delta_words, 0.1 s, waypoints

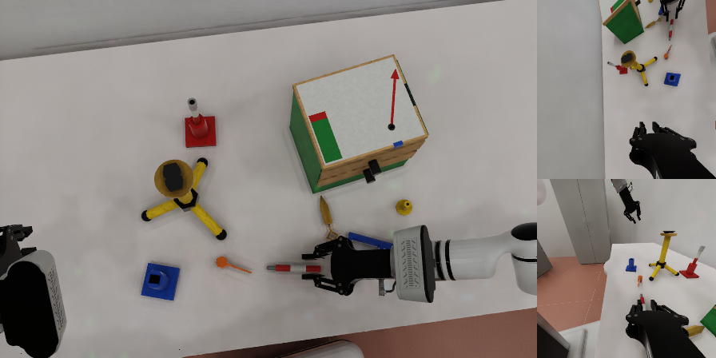R 68 887 95, -87 49 2, 2 0 100, 25. L -314 702 105, -4 85 53, 7 53 -84, 22. Camera 935, 0 97 26, 100 0 0

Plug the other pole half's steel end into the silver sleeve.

R left 2 down 4 away 1 tipaway 0 open 1 L right 0 tipaway 0
